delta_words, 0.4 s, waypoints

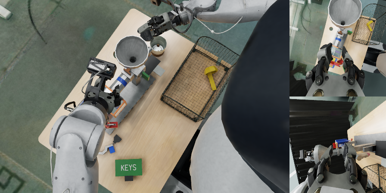R -13 808 405, -92 24 -31, 23 97 8, 34. L -103 700 174, 16 75 65, 96 5 -29, 28. Camera 1107, 0 98 20, 100 0 0

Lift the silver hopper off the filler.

R right 0 open 1 L right 6 up 12 away 46 tipnear 2 close 1
